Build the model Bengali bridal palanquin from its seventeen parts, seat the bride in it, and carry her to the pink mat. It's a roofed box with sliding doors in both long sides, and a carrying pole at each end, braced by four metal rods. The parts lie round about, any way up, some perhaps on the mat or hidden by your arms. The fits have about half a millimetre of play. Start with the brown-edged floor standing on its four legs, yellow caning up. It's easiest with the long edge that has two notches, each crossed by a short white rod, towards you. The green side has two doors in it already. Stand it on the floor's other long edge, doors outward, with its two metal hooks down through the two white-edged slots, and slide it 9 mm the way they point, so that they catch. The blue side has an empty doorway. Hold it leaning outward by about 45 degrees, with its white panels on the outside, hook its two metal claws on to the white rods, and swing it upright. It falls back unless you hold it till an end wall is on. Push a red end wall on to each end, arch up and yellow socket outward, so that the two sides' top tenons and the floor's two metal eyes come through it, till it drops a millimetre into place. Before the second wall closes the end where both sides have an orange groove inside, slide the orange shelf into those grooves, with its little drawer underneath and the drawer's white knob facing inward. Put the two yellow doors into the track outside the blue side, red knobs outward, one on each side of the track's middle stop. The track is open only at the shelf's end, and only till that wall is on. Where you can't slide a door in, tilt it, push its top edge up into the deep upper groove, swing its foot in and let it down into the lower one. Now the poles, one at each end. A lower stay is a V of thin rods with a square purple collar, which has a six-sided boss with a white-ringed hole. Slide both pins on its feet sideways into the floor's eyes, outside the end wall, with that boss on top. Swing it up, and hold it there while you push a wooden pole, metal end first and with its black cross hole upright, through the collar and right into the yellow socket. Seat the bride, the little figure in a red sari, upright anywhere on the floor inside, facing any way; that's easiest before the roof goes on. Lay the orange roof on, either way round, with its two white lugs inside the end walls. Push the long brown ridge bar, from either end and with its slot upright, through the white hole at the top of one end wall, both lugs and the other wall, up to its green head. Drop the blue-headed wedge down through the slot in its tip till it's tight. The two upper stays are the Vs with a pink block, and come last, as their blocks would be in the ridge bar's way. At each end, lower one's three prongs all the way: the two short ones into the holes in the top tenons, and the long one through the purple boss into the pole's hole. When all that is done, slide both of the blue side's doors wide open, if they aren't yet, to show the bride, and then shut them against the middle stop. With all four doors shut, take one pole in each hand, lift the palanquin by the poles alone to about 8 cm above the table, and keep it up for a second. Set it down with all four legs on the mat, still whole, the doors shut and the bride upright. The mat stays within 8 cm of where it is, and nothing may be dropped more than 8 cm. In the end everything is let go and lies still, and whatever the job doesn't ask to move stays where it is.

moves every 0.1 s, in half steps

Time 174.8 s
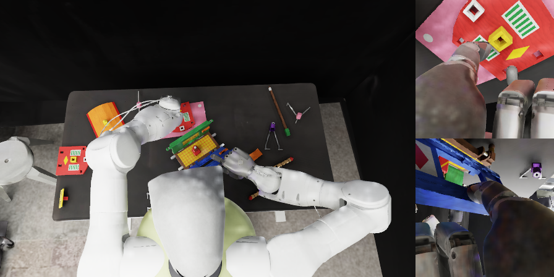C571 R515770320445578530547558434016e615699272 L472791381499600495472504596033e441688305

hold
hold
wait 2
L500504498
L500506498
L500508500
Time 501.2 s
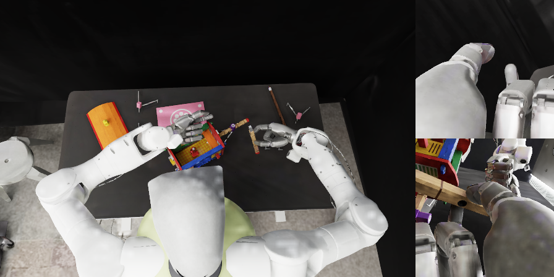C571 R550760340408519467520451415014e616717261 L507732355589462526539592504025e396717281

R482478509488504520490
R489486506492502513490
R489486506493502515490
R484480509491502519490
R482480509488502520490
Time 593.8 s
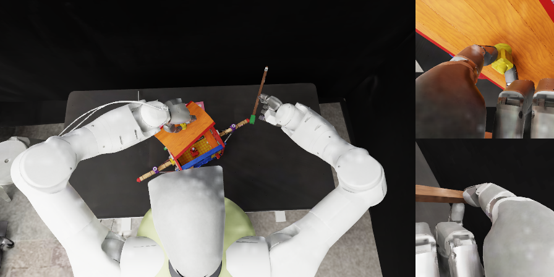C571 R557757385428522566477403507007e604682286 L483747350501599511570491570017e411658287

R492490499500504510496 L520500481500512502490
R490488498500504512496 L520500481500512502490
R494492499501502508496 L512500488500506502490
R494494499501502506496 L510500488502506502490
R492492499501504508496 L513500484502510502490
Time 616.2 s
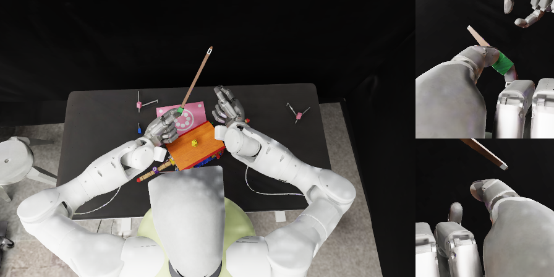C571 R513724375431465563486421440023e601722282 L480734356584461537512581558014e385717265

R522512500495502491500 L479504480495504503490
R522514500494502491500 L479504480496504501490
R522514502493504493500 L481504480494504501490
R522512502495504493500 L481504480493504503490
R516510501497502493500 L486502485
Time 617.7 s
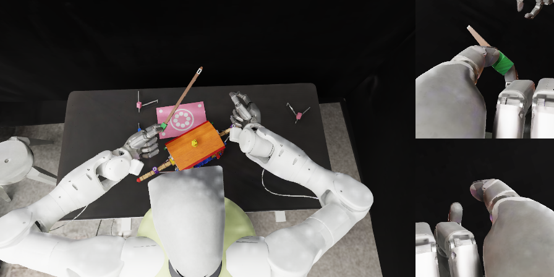C571 R528734375430488570466419452023e609714277 L465736342590470533512588546014e375705249

R524514502494502491500e509478497 L479506480495504503490
R524512500493502493500e509476497 L479506480495504503490
R522512500495504493500 L481506478495504503490
R522514502495504491500 L481506480494504501490
R522514502495502491500 L479506480494504501490
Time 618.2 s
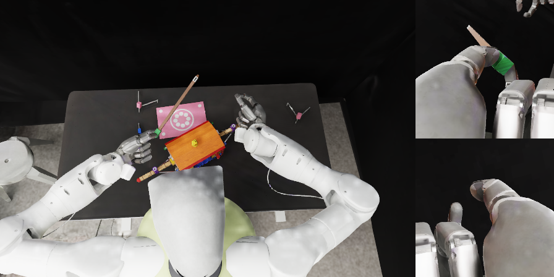C571 R533737375431497572459419457023e611710276 L460737337592474531512590542014e374701244

R518508501497502493500 L486504485
R516508501495502493500 L486504485498504502490
R520512500495502493500 L483506481495506503490
R524512500495504493500 L479508480493504503490
R522512502494504491500 L481508480496504501490
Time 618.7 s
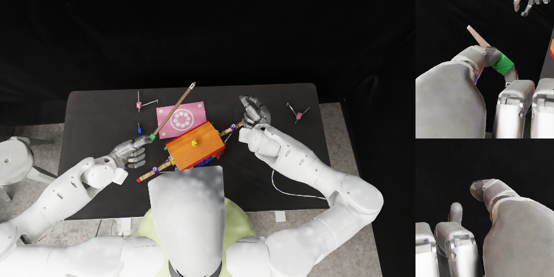C571 R538740375432504574453420462023e612708275 L455738332593477528512592538014e373698239

R522512502495502491500e504480501 L481508480495504503490
R522512500495502493500 L481508480495504503490
R522510502495502493500 L481508478496504501490
R518510501497502493500 L486506485
R518510501497502493500 L486506485496504501490
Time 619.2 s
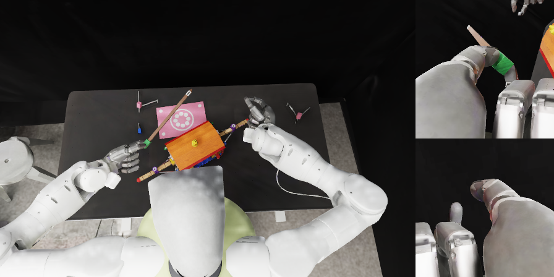C571 R543743375434512574448422466023e613705274 L451740328594479526511593535014e372694235

R520512500495504493500 L483508481493504503490
R522512500494504491500 L479510480495504503490
R522512502494502491500 L481510480496504501490
R524512502495502493500 L481510480493504503490
R524512500495504493500 L481510480493504503490
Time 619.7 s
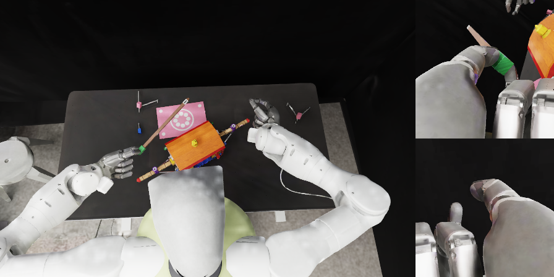C571 R548746375436519575442424470023e614703274 L446742323596482524510595530014e372692231

R522512500495504491500 L481510480496504501490
R516508501497502493500 L486506485
R516508501497502493500e502484502 L486508485496504501490
R520512502495502493500e502482502 L483510483495504503490
R522510502495502493500 L481512480495504503490
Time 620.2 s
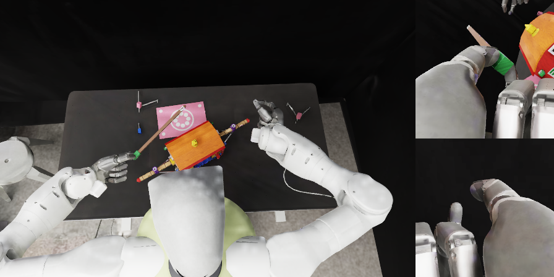C571 R553750376440527575436427475023e614700274 L441744319597485521509596526014e372689228

R522512500495502491500 L481512480495504503490
R522512502495502491500 L483512481496504501490
R522512502493504493500 L483510481496504501490
R522512500493504493500 L481510480495504503490
R516508501497502493500 L486508485496504501490
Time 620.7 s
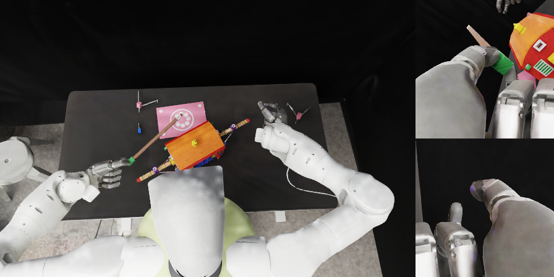C571 R558753376443535575431431480023e614699274 L437747314598488519508597523014e373687226

R518508501497502493500 L486510485496504501490
R522512502495502493500 L483512483496504501490
R522512500495502493500 L481512480495504503490
R520512500495502491500 L483512481495504503490
R522512502495504491500 L483514481496504501490
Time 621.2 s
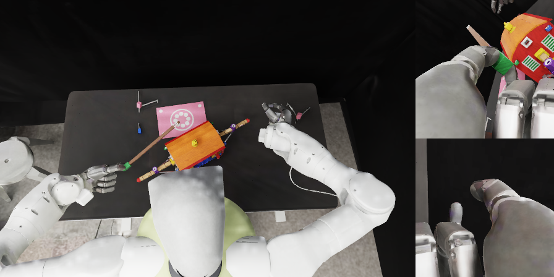C571 R563756376447542574426435483023e614697274 L433750310598490516507598519014e373686225

R522512502495504493500 L483514481494504501490
R522512500495502493500 L481512480493504503490
R516510501497502493500 L486508485
R516510501495502493500 L488510486498502502490
R518510501495502493500 L485512483496504501490
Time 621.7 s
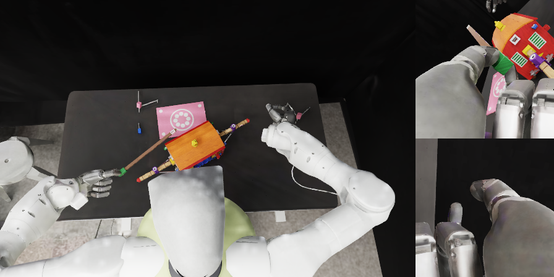C571 R569759376452549573421440488023e614696275 L428753305599493513506599514014e373684224

R520510502495502493500 L483512483496504501490
R520512500495502493500e494482509 L483514481495504503490
R520512500495502491500e494480511 L481514480495504503490
R520512502495502491500 L481512480496504501490
R522512502495504493500 L483512481496504501490
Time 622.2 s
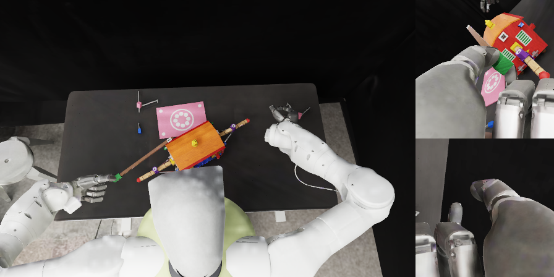C571 R574763376457555571417445493023e613693277 L423756301599495510504599510014e373683223

R516508501497502495500 L488510486
R516508501495502493505 L488510486496504501490
R520512502495502491505e492482513 L485512483495504503490
R520512502495502491500 L483514481495504503490
R520510502495502493500 L481512480494504501490e500490510
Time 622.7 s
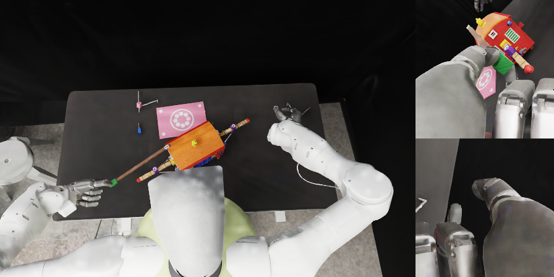C571 R579766376463561570413451497027e611690279 L419759296600497507502600507014e374683223

R522510502495502493500 L481512480494504501490e500490510
R522512502495502491500 L483514481496504501490
R520512500495502491500 L483514481496504501490
R514508500497502495500e487480514 L488510486
R516508501495502493500e485478518 L490510488498502502490
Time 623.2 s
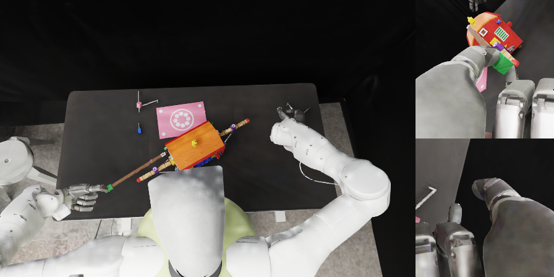C571 R584769376468567567410456500027e609688281 L415762292600499504501600503014e373682224

R520510502495502491500 L490512488498504502490
R524514500495504491500 L490514488496504501490
R524516500494504491500 L490514486496504501490
R524514502494502491500e480482521 L490514486496504501490
R524514502494502491500e478480520 L490514488
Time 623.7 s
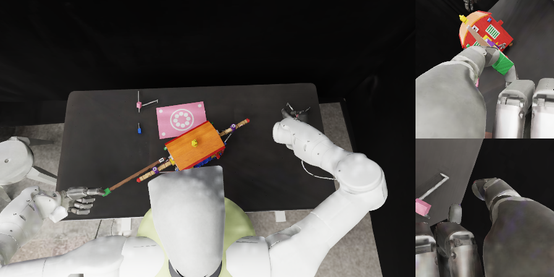C571 R591773376476573564407464505027e606685285 L412766289600500501500600500014e373683225

R516508503497502493500 L492512488498502502490
R516510499495502493500 L499510496e500496512
R522514500494502491500 L502510498e500498514
R524514502495502491500 L504512499
R522514500495502491500e474486522 L504510501
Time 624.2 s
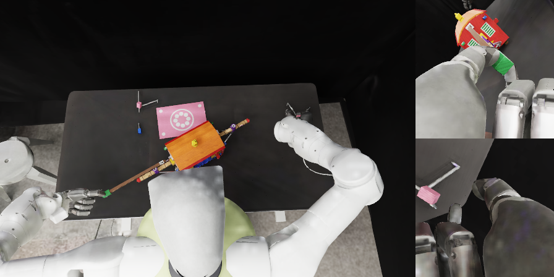C571 R596777376482577561404472508027e603685288 L412768288600501500499600499014e373683227

R522514500494502491500e469482525 L504510501
R520508503495502491500 L504510501
R518512501495502493500 L504508501
R510508500 L502504500
R508506499498502498500
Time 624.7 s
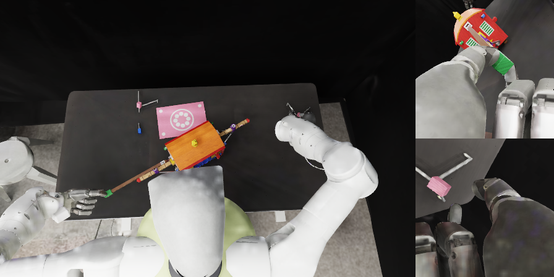C571 R601779377488580558403478511027e598683292 L412770289600501500499600499014e373685228

R512508500497502495500e477490516
R514508500497502495500e472488519
R509504504497500495500
R510506500497500495500
R510506500499500496500
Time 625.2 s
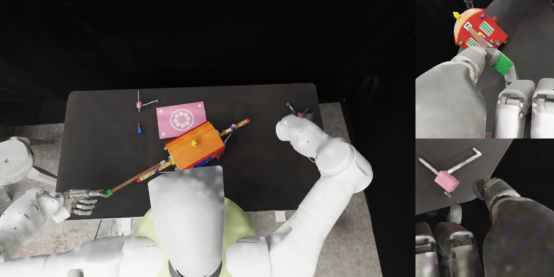C571 R604781377492582556402482512027e593682295 L412770289600501500499600499014e373685228

R510506500499502496500
R508504501e477494514
R506504501498502498500e475492514
R504502503499500496500
R506504499
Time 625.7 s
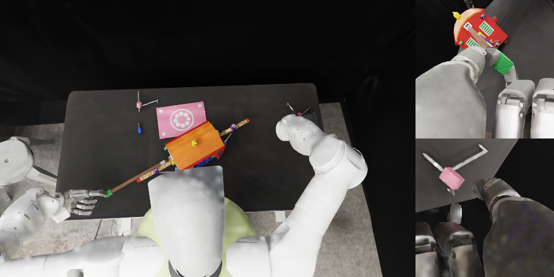C571 R605783377495583555402485513027e590682298 L412770289600501500499600499014e373685228

R508502499498500498500
R508502499
R506504501498500498500e480496511
R506504501496502497500e477496514
R504502503
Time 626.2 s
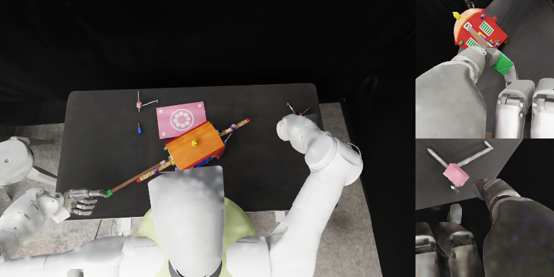C571 R607783377497584554402487514027e587682299 L412770289600501500499600499014e373685228

R506504499498500498500
R506504499
R504504501498500498500 Le501494508
Re480498509 Le500494510
Re483496507
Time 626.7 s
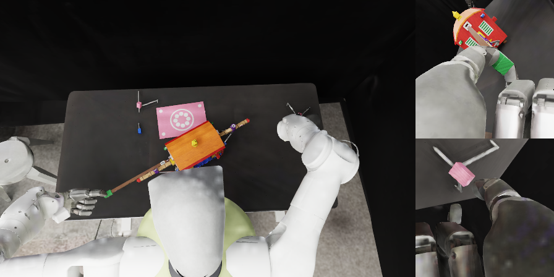C571 R608785377498585552402489515027e585682301 L412770289600501500499600499014e373684229

hold
hold
hold
hold
hold
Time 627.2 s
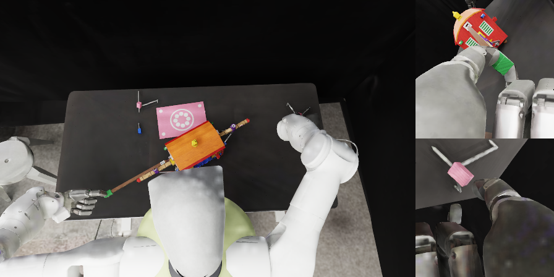C571 R608785377498585552402489515027e584682301 L412770289600501500499600499013e373684229

hold
hold
L502502502
L506502503
L505502505
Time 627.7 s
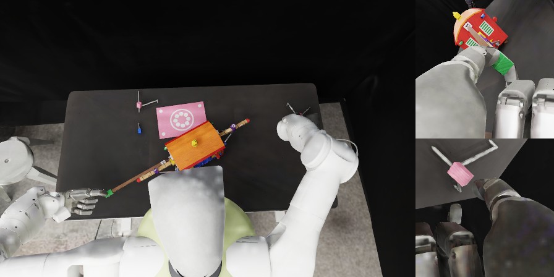C571 R608785377498585552402489515027e584682301 L413770289600501500499600499013e373684229

L505502505
L505502505500502500490
L505502505
L505502505
L505502505
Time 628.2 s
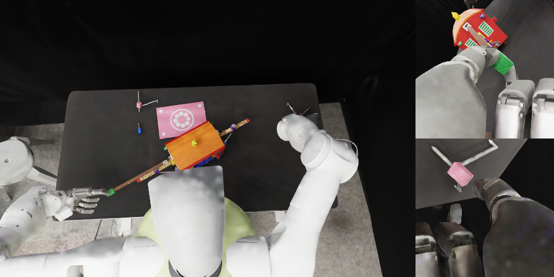C571 R608785377498585552402489515027e584682301 L414771290600501499499600499013e373685230

L505500505
L505500505
L505500505
L505500505
L505500505
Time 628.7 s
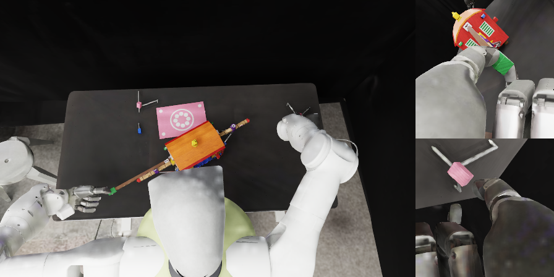C571 R608785377498585552402489515027e584682301 L416771291600501499499600499013e373686230

L505500505
L506500503
L506500503
L505500505
L505500505
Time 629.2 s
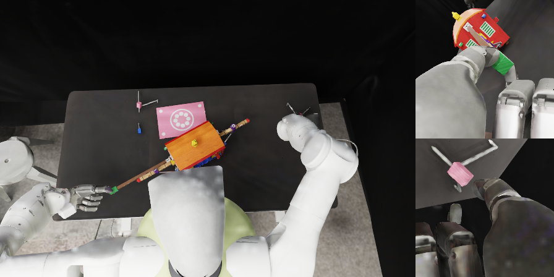C571 R608785377498585553402489515027e584682301 L417771292600501499499600499013e373686230

L506500503
L506500503
L505500505
L507500505
L505500505
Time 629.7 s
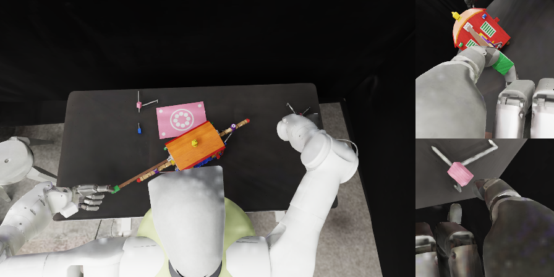C571 R608785377498585553402489515027e584682301 L418771293600501499499600499013e372687230

L506500503
L506500503
L507500505
L507500505
L505500505
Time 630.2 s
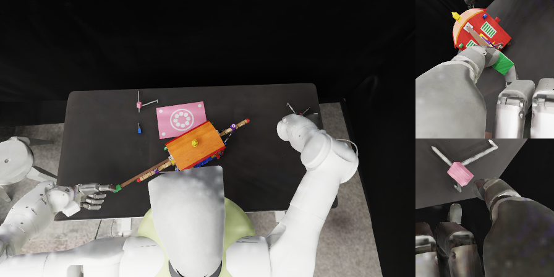C571 R608785377498585553402489515027e584682301 L420771294600501499499600499013e372687231

L505500505
L506500503
L506500503
L507500505
L500500500
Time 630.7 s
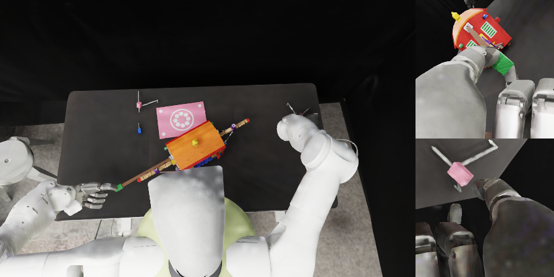C571 R608785377498585553402489515027e584682301 L421771294600501499499600499013e372688231

L500500500
hold
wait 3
L504500503
L506500503500500502490
hold
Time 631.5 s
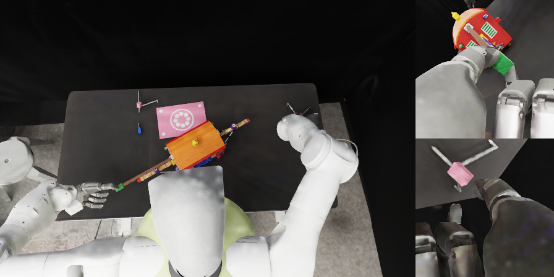C571 R608785377498585553402489515027e584682301 L422771295600501499499600499013e372688231

hold
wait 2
L502500502
L506500503
L506500503
L504500503
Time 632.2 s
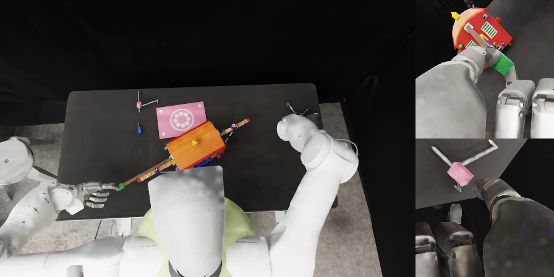C571 R608785377498585553402489515027e584682301 L423771295600502499498600499013e372688231

hold
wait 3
L504500503
L506500503
L508500503
L506500503
